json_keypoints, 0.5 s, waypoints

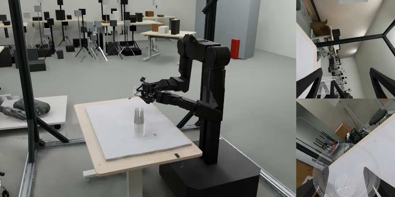R 401 -162 184, 98 17 -7, 6 -66 -75, 60. L 413 -6 248, 75 -63 18, -20 5 98, 84. Camera 984 1690 847, -32 -88 -34, -94 34 0
{"right": {"points": [283.2, -183.1, 192.7, 398.6, -136.1, 214.4, 403.6, -188.7, 154.2]}, "left": {"points": [322.9, 69.5, 226.3, 403.0, -4.1, 298.9, 423.4, -8.9, 196.9]}}

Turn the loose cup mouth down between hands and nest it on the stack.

{"right": {"points": [307.3, -138.4, 219.9, 420.1, -106.6, 267.1, 430.8, -133.5, 193.5]}, "left": {"points": [322.9, 69.5, 226.3, 403.0, -4.0, 299.2, 423.5, -8.9, 196.6]}}
